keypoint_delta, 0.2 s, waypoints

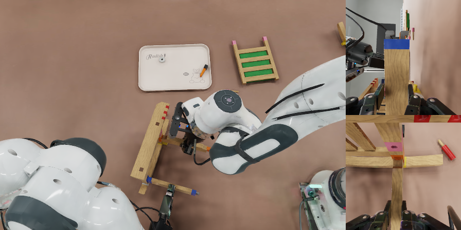R 20 961 250, -30 95 -6, 22 13 97, 17. L -28 951 85, 26 8 96, 0 100 -9, 38. Camera 1034, -2 94 35, 100 2 0

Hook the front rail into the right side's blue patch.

R500500500493496470507504530 L500500500500463503500538497
